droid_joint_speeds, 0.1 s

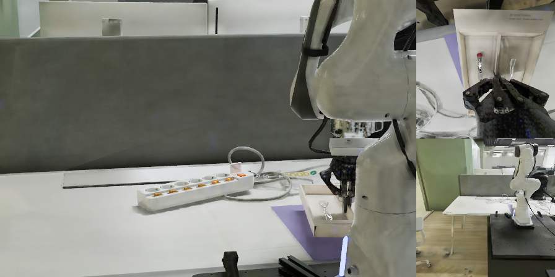R joints -6 15 -6 -153 10 167 -10, 389 -97 62, -2 0 -100, 21 98 0, 5. Camera -945 473 582, 95 -18 -25, -18 -98 0

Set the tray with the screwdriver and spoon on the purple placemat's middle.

[0.00, 0.00, 0.00, -0.01, 0.00, 0.00, 0.01, 1.00]
